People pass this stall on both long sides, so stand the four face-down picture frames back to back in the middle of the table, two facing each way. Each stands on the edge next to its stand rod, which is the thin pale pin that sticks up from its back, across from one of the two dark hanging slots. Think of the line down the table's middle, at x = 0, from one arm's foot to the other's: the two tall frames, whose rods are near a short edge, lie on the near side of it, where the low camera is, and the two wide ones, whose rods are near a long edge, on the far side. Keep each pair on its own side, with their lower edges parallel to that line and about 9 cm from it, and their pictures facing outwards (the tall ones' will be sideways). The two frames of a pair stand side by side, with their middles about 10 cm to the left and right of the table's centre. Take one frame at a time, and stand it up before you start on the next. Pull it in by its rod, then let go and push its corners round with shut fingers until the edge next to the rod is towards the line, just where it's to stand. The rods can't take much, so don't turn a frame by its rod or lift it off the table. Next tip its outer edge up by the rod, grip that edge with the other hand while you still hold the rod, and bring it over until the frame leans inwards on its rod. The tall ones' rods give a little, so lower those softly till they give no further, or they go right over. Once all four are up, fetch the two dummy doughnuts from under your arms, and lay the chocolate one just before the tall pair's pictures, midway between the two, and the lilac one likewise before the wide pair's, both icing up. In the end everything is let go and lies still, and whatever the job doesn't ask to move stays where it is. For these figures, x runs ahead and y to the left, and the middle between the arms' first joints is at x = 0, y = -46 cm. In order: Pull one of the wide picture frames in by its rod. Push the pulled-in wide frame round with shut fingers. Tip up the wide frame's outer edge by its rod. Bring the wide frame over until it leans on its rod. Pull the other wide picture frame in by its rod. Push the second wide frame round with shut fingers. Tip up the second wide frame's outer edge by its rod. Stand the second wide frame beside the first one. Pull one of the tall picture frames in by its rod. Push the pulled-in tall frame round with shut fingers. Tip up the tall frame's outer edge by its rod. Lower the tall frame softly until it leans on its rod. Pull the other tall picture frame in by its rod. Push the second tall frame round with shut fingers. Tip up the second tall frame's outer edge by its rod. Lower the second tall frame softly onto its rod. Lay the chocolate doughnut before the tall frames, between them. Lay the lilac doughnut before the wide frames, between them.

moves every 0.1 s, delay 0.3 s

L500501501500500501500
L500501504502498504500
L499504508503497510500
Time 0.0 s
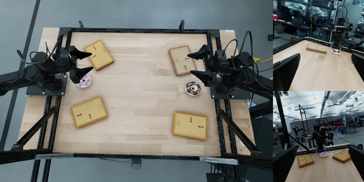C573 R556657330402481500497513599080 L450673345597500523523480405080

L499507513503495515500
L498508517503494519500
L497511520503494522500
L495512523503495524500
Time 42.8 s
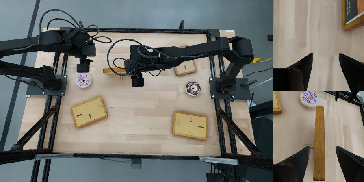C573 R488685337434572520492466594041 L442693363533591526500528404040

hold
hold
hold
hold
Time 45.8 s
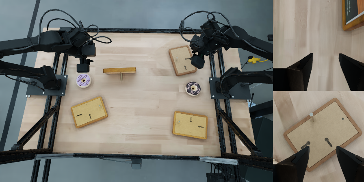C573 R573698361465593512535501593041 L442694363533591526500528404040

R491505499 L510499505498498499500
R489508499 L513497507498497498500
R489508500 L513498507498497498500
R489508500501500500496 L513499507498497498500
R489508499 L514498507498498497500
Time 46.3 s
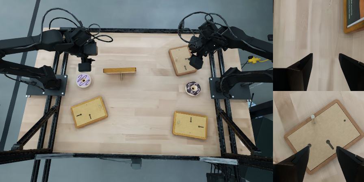C573 R570699361465593512535501594041 L445693364533591526503526404040

R490507499500500500494 L514498506498498497500
R490507499 L513498507498497498500
R489508499 L513498506498497498500
R489508500501500499500 L513498506498498498500
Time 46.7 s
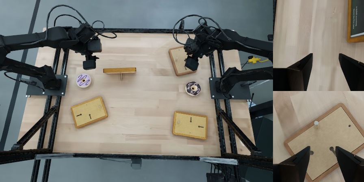C573 R566702361465593513535500594037 L450693367535590524507523403040

R494505500 L508499504
R495505500 L507499504499499498500
R494505502 L509499504498498498500
R494506501 L509499504498498499500
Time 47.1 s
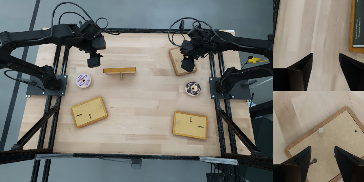C573 R563705361466593514535499594035 L454693369536590523510521403040

R495505501 L508499504499498499500
R495505501 L507499504
R495505502 L507499504499499499500
R496505502 L506499503499499499500
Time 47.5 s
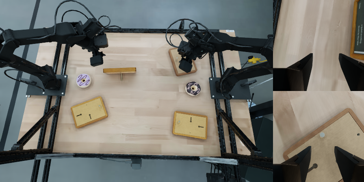C573 R561707361466593514535499594035 L457693371537590522513519403040

R496503501 L505499503499499498500
R497504501 L505499502
R497504501 L505499503499499499500
R497503501 L505499503
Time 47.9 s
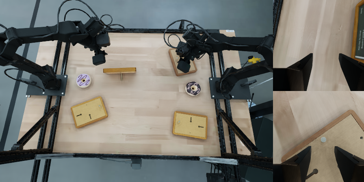C573 R559709362466593514535499594035 L459693372538590522515517403040

R497503501 L505499502499498499500
R497503501 L505500501
R497503501 L504500502
R496502502 L504499502500500499500
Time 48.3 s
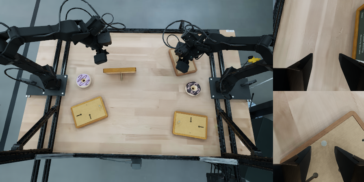C573 R558711362466593514535499594035 L461693373539590521516516403040

R497503502 L504500502499499499500
R497503502 L504500502
R497503501 L504499502
R497503501 L505499502500499499500
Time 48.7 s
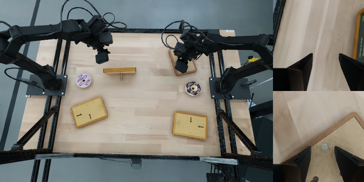C573 R557712362466593514535499594035 L463693373540589521517515403040

R498502501 L504500501
L502499501
hold
hold
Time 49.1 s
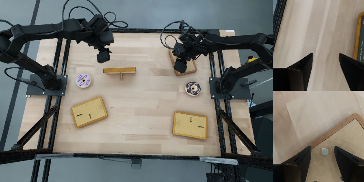C573 R556713363466593514535499594035 L464693374540589521519514403040

hold
hold
R500500500500500500483
R500500499500500500483
R501500499500500500471
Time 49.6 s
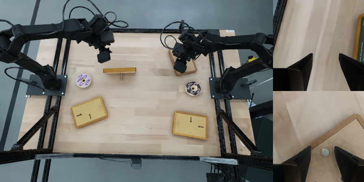C573 R556713363466593513535499594035 L464693374540589521519514403040

R501501500500500500480
R500500500500500500491
R500500499500500500494
R500499500500500501494
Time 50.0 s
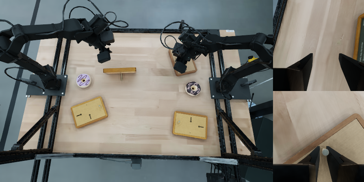C573 R556713363466593514535499594006 L465693374540589521519515403040

R501500500500500500494
hold
hold
R494499500
R489500500
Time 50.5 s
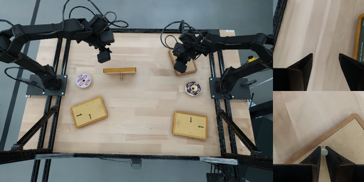C573 R556713363466593514536499593006 L465693374540589521519515403040

R485500500
R485499500
R486499500
R486499501
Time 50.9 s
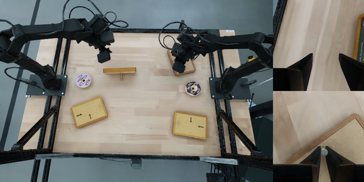C573 R553713363466593514535499594007 L465693374540589521519515403040

R485499500
R486499500
R487499500
R486499500
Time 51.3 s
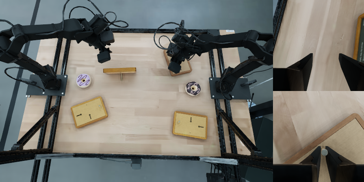C573 R547713362466593514535499594007 L465693374540589521519515403040

R485499500
R486499500
R486499500499500501494
R486499501
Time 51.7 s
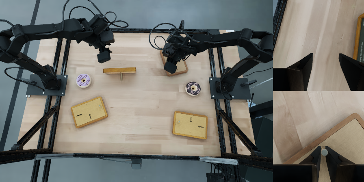C573 R542713362467593514535499594007 L465693374540589521519515403040

R486499501
R486499500
R485499500
R486499500
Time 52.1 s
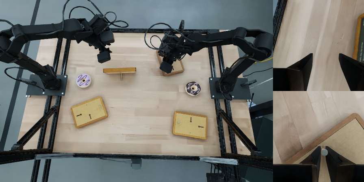C573 R536713363466593513535500594007 L465693374540589521519515403040

R485498500
R486499500
R486499500 L505501502499500499500
R486499501 L510502505498498498500
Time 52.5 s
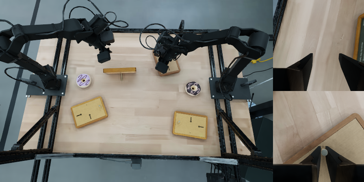C573 R531713362466593513535500594007 L465693374540589521519515403040

R485498500 L513502506498498498500
R485498501 L513502507498497498500
R486499501 L513502507498498498500
R486499500 L513502507498498498500
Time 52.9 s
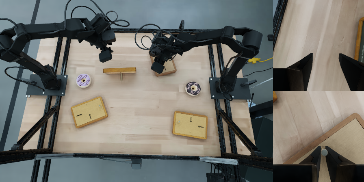C573 R525713362466593513535500594007 L467693376541589520522512403040

R486499500 L513502506498497498500
R485498500 L513501506498497497500
R491498500 L513501506498498497500
R497500500 L513502507498498498500
